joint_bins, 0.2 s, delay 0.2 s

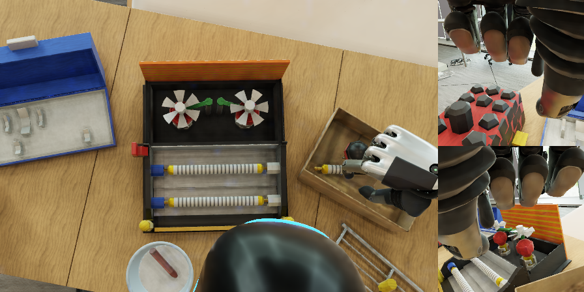R joints -53 -73 1 25 17 -68 68, 244 -158 200, -23 43 -87, -57 -79 -24, 18, tips -10 -90 135, -11 -120 136, 0 -89 87, 13 -92 84, 29 -94 79. L joints 15 62 -4 -41 -24 54 50, 157 350 166, 29 6 -96, 69 68 25, 32, tips -8 83 143, -10 127 146, 3 86 87, 16 91 87, 32 92 84. Camera 149 27 879, 16 0 -99, 18 -98 3

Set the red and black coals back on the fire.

128 128 128 128 128 128 128 66 128 128 128 128 128 128 128 128 128 128 128 128 128 128 128 115 131 137 153 112 141 111 107 128 128 128 128 128 128 128 128 128 128 128 128 128 128 128
